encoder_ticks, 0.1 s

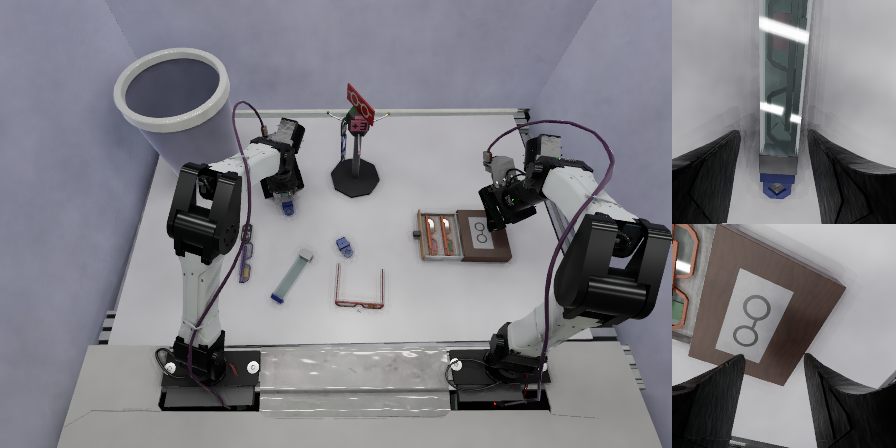R joints -12 95 66 -45 -12 -34, 321 -356 83, 30 13 -95, 41 -91 0, 49. L joints -19 127 93 -36 -18 -34, 456 186 21, 41 18 -89, 33 -94 -4, 54. Camera -112 42 851, 49 0 -87, -1 -100 0
1914,3127,2801,1531,1910,1664,49,1830,3490,3104,1640,1844,1660,54

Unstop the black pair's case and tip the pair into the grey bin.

1914,3127,2801,1531,1910,1664,50,1819,3453,3058,1698,1836,1656,54
